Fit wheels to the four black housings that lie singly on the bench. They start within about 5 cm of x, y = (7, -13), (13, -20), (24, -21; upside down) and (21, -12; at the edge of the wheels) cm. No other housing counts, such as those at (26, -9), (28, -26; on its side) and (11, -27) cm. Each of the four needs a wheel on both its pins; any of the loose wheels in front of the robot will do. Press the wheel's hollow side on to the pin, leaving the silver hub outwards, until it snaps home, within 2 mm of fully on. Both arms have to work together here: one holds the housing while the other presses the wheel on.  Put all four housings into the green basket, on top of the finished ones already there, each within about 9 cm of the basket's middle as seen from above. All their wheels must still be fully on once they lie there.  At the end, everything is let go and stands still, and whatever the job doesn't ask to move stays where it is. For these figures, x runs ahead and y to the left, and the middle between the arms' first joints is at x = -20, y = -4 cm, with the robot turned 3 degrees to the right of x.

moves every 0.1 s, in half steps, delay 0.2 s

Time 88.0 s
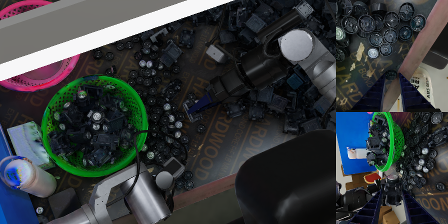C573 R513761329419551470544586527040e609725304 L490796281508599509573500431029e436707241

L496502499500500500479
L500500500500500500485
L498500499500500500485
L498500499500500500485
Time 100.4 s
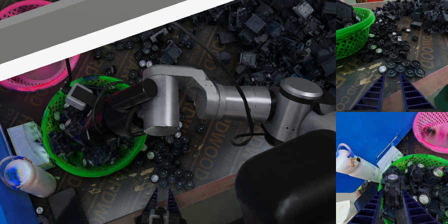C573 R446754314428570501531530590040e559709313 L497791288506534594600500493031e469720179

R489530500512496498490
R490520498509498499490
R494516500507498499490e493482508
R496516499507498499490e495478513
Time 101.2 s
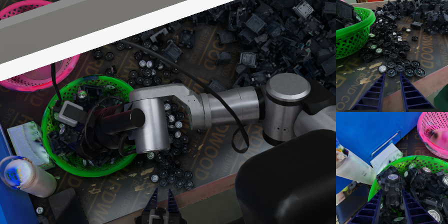C573 R443763314429570507527518595040e555704313 L497791288506534594600500494031e469720179

R497512501e493484506
R500506504
R500502504
hold
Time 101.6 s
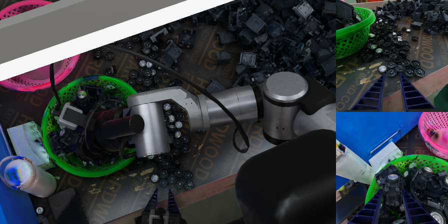C573 R442766314430571508526515595040e555703313 L497791288506534594600500494031e469720179

hold
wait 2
R500498500502500501514 L497502501500510500500
R500498500502500501511 L496504500500520500500
R500500500500500500508 L492504503501524503500
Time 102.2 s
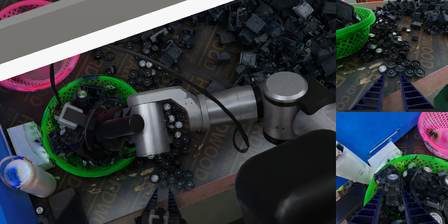C573 R442766314430571508526515595041e554703313 L497791287507534594600499493031e468720179

L495506502499524502500
R506482502497510497505e495474513 L497512507499514502500
R510460502491518494505e491464516 L501518509
R520442504492522493500 L504520510
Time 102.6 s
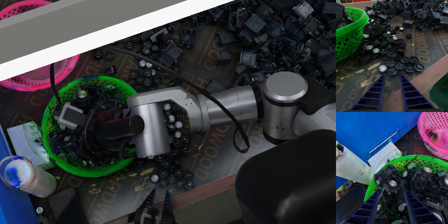C573 R443765314430571509528515595050e554702314 L496792287521534592598500478031e457718185

R530436506488526493500 L503518514
R521438506491520496500 L501512513
R533450509491520496500 L502506512
R549456513489522496500 L502504516
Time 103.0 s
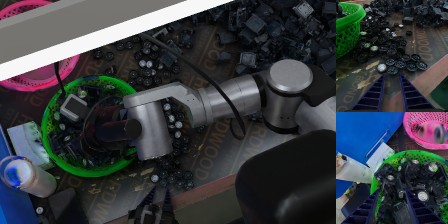C573 R449755316438577516546520587054e555696318 L496796289522535591597500477031e457720188

R554456515489522496500e529470531 L504504517
R559466515489522496500e531474530 L500502515
R564478517492522493500 L502500512
R567486516490522494500 L500500511
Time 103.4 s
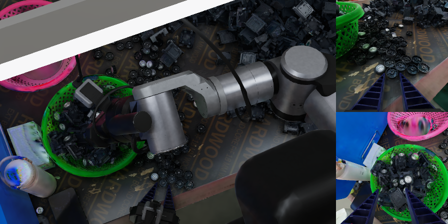C573 R459748318443580519559524577054e559692323 L497796291522535591597500477031e457721189

R564488517489522496500 L499500508
R568496519490524494500 L500500506
R565498515490524494500
R564502517489522496500 L499500504500500500477
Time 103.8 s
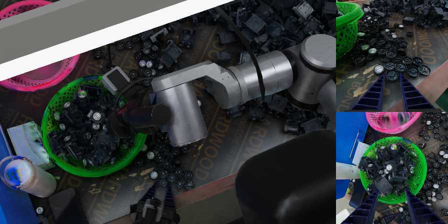C573 R473746322452585522573525564054e567691327 L497796293522535591597500477031e458722190

R566506518489524496500e545522507 L499500504500500500477
R568510519490524494500e543522504 L499500502500500500485
R564512517489524496500 L499500502500500500485
R565514520489524496500 L499500502500500500485
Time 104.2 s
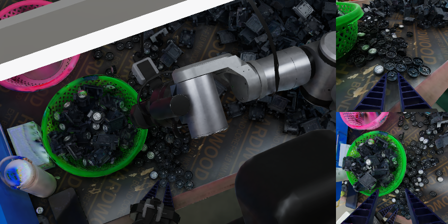C573 R488748325460589523584524549054e575693329 L497796293522535591597500477023e458722190

R564516519490524494500
R564518519490524494500 L499490502499502502490
R564520519489524496500 L499478502497502503490
R564522519490524494500 L499470502495500502490
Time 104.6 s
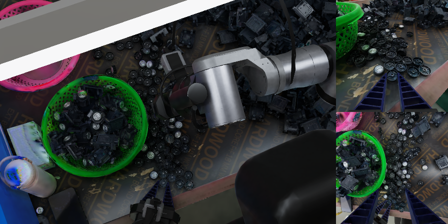C573 R501752329469592522592523532054e584695330 L497796293522535591597500477023e459722189

R562524518490524494500 L500470500490502504490
R562526518490524494500 L509470510490504504490e631510432
R536516512493514497500 L493478501490500504490
R534516512493514497500 L481478494487498506490
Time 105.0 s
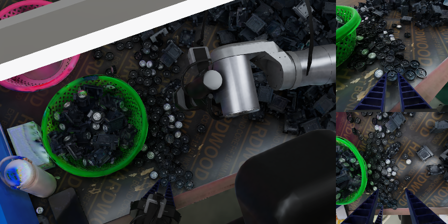C573 R515758333478595520597520514054e593697330 L499792293523541588596503473023e466720182

R547524517491522496500e537494500 L480486490480502512490e603504491
R561534520490526494500e542496497 L490482498480504513490
R562538516490524492500 L492484499480504513490
R559544513488524491500 L494486498480504512490e514510514
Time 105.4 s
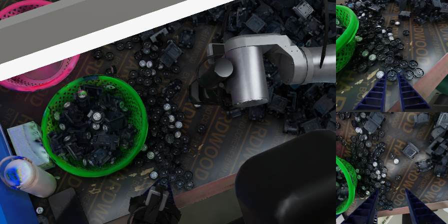C573 R524762336483597516598517500054e600697329 L498788292523553582595505470023e492723176

R556546516490524494500 L493490495478506511490e491514516
R556546516490524494500 L498490499480508512490
R551552514488526491500 L496492500480506513490
R542554514488530491500 L497494497477508514490e470526533
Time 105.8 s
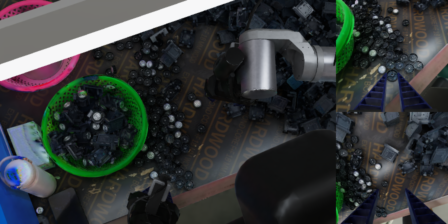C573 R536772338491599511598511483054e606699327 L496787290521568570593508465023e496725179

R530546510490524494500 L498492499480508512490e449522529
R522544504490520494500 L497494497478510513490
R513546501490522494500 L495496491472510517490
R507528499493562497500 L495492496471510519490e451534575
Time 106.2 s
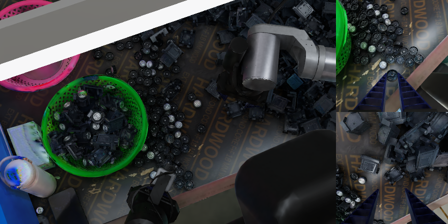C573 R544782341498600504594503465054e609702325 L495787288517581556591510459023e491730187

R505510498498598499500 L496492494469510518490e252482629
R499498502501606503500e514538471 L492494493468512520490
R496496500500606504500e509542467 L474504479461516527490e203342773
R494498498499560504500 L446508468453512537490e297320785
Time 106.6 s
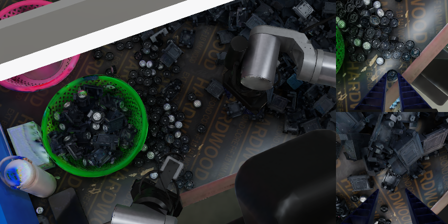C573 R546787341502600501562500422054e608706323 L498785288514591539587508452023e472732204

R496496500499514502500 L420508468450508545490e387322761
R497496503 L418508480454508546490e461352715
R499496504 L433508495460510540490e513392667
R499496504 L467516508469512529490
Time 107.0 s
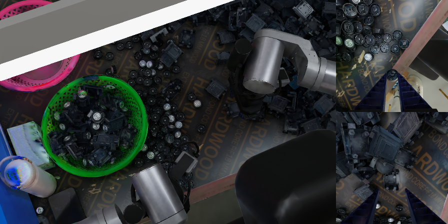C573 R545787340501600500531500405054e609711319 L496787281500600507580504441023e443711246

R499496504 L489528500468510520490
R499496504e503490508 L491530501474506517490e556486565
R499496504e503488508 L491526505481504514490e548486552
L493522506485506511490
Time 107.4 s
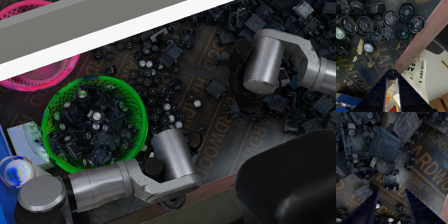C573 R545786341500600500531500405054e609711319 L492790280485598487575502434023e448701267

L494516504491504507490
L495512502493502506490e525484525
L496510500494500504490e523476529
L494510509498502506490
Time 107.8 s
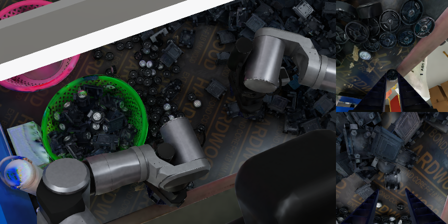C573 R545786341500600500530500405054e610710320 L491795280479595477573500432023e456700274

L496508505
L499504502
L499504502e506486511
L499504502500500500514e506486511
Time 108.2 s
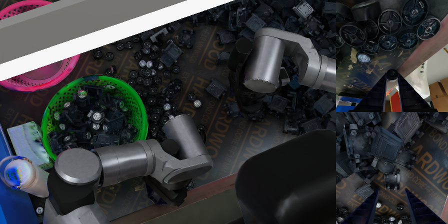C573 R545786341500600500530500405054e610710320 L491796281476594475573500431023e459698277

L499504504500500500506
hold
hold
hold
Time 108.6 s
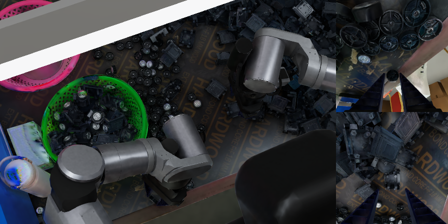C573 R545786341500600500530500405054e610710320 L491796281476594475573500431030e460696278

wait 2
L500500500507500492500
L500500500517500485500
L498500495522500478500e440468472
L501500492525502475500e432472460
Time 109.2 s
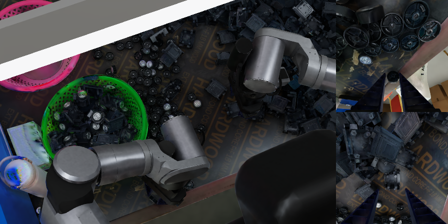C573 R545786341500600500530500405054e610710320 L491796282480596479573500431029e457695276

L498496495527502474500
L503498488526500472500
L501500487520500478500
L503500488516500483500
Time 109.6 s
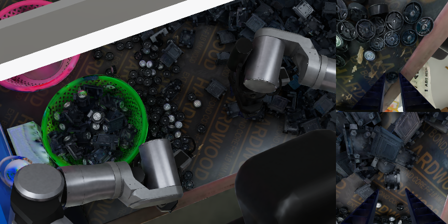C573 R545786341500600500530500405054e610710320 L490796282498600499573501431029e444690267

Re501492507 L502500494509500488500e475512455
Re501492507 L499500491e489514474
hold
hold
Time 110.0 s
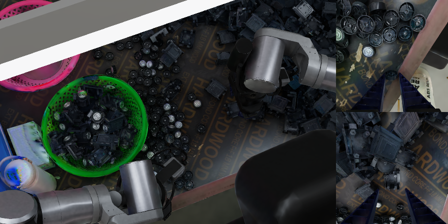C573 R545786341500600500530500405054e610709320 L491796281509599509573500431029e435690257

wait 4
R500512500 L496500499
R500522500 L494500498
R503542499 L496500499500500500479
R503558499499498497500 L501500498500500500479
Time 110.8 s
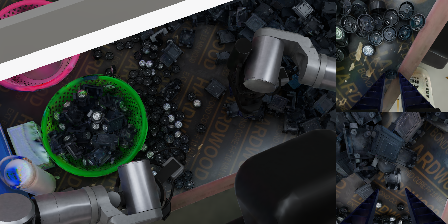C573 R545787341500600501530501405054e610709320 L490796280508599509573500431029e435691256

R506550496 L501502498500500500485
R505534498 L500502500500500500485e497512490
R503518499 L500494500501496498485e493506484
R501508496 L500488500500490494490
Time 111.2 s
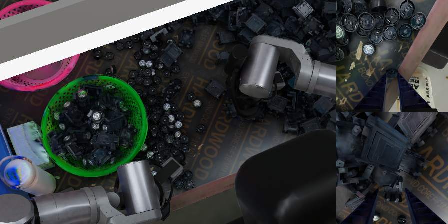C573 R545797342501600501531500405054e608712319 L490796280508599508572500431023e434691255

R501502498500498500461 L503478503501486492490
R501502498500498500461 L507472505502484490490
R503502499500500500475 L512466507500484489490
R503504499500500500476 L513466510500482489490
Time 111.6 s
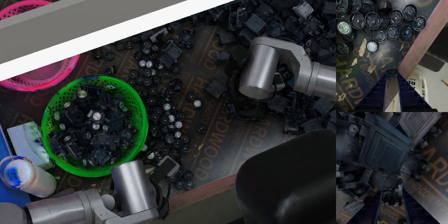C573 R545797341501600500532500405040e608712319 L490793280512599510578497437023e432690252

R493494495500500500476 L517466517503482488490
R484484491500500500476 L517466517503484488490
R478460491 L520468519502484490490
R478442491 L522470522502484490490
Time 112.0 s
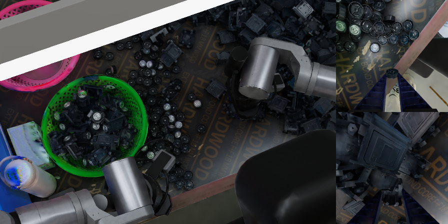C573 R544797341501600500532500405040e607712319 L492786282518598511585490448023e430686250

R483438500494506509490 L522472522502484490490
R486444503489510517490e522494498 L521474523502482490490
R490450504485516522490e530500490 L525476525501484487490
R484454498481518527490 L525476525501484487490
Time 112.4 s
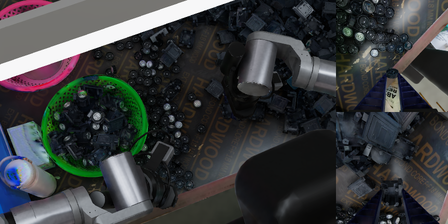C573 R541786338498600497530498405040e608710320 L497781285523596514590484459023e429685249

R478456500480520529490 L521478528502482490490e500514494
R475458497480520529490 L522480526502484490490e501520492
R473462498480520529490 L526482521500484489490
R471464497480520529490 L525482525500482489490
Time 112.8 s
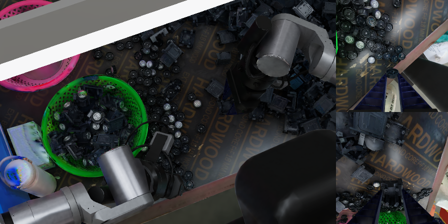C573 R536776336475595482518487403040e614710318 L502776291530594518593476471023e430686248

R467466496479520526490 L525484525502482490490
R464468492479520526490 L526484526502484490490e507530494
R461472491480520529490 L528484526500484489490e509538493
R461476491480520529490 L526486527500482489490
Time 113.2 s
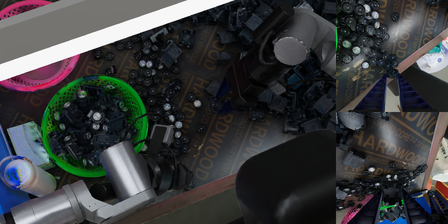C573 R530770334457586474510476404040e617713315 L506773295533592522594470482023e430688248

R461478491478520528490 L523488529500482489490
R461478491478520528490 L524488527500484489490
R462482491478520528490e492540456 L523488529500484489490e515548489
R464484492478520528490e489542452 L522488530502482490490e519558484
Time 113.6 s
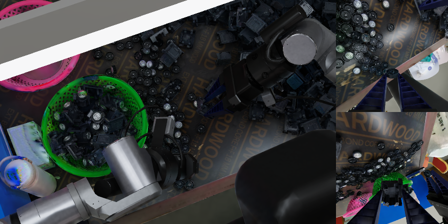C573 R521765331437571468504462408040e617718309 L511770300537589526593463493023e432694248

R473486498481518525490 L522490530501480487490
R480492501486516520490 L522488530501484487490
R492496503454534497490 L519490533500484489490
R500500504422552473490 L517492533500482489490e542572480
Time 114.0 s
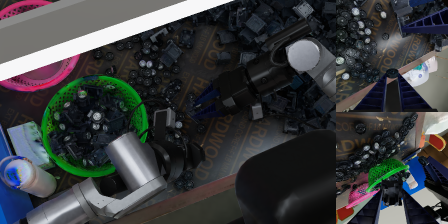C573 R514762329421553468501450414040e616725301 L516767306541586532590456504023e436703246

R502498505419552470490 L515492532500482489490e544568481
R502500501427546473490 L512494529499484491490
R503504497450530480490 L506496524500488494490
R501500498481512493490 L503498519500490494490e529534488
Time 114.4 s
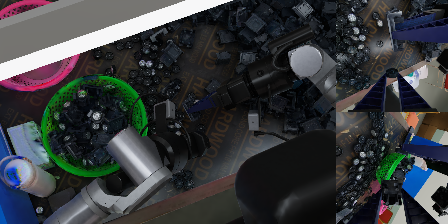C573 R513761330418549470466417456040e617726299 L519765312543583536585450514023e443715243

Re494506493 L502498516500490494490e534538486
R503504499e494506493 L502498516500490494490
R502498505 L499498514500492496490
R503498508 L500498511499494497490
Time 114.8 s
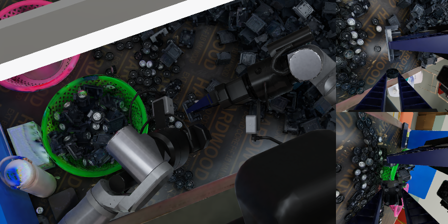C573 R513762329419550469458414472040e617726298 L520765316544581540582446520023e448721242

R502498505 L500498511500494496490e530528490
R502498505 L499498513500494496490e536534486
R502498505 L498500510500490496490
R502500505 L497500507501494498490
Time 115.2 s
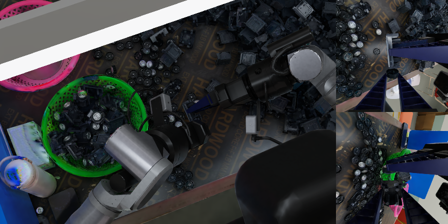C573 R513762329419549469458414473040e617726298 L520764318544580541579444523023e451723241

R502500505 L501500503
R502500505 L503498503
R502500505 L503498503
R500500504 L501498503
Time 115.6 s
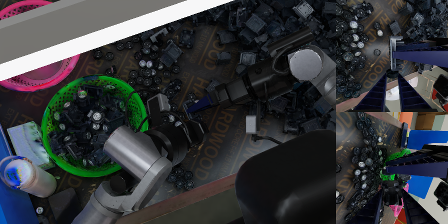C573 R513762329419549469458414473040e617726298 L520764319544579543578443526023e453725240

R501498503
hold
R500498504
R502500505
R502500505
R500500504
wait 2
L499498504
L497496507
L495496513
L495498513e514508503
L493498512e516510504
L494500509
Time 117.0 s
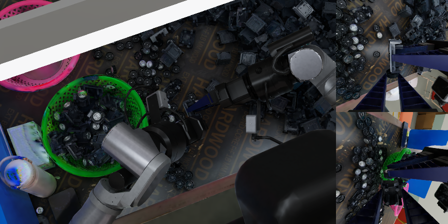C573 R513762329418549470458414473040e617726298 L519764321544579543578443526023e453725241

L494500509
L496500511
L496500509
L496498505
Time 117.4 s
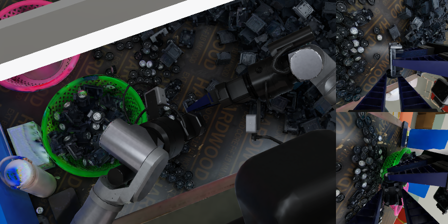C573 R513761330418549470458414473040e617726298 L518764323544579543578443526023e455726242

L500500500
hold
L501500498
L501500496
L501500496500500500514
L501502496500500500508
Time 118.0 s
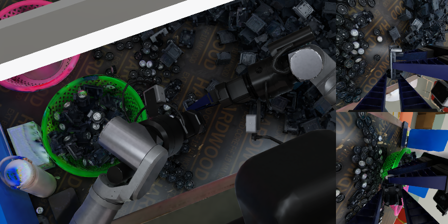C573 R513761329418549470458414473040e617726298 L518763324544579543578443526023e455726242

L501502496
hold
hold
hold
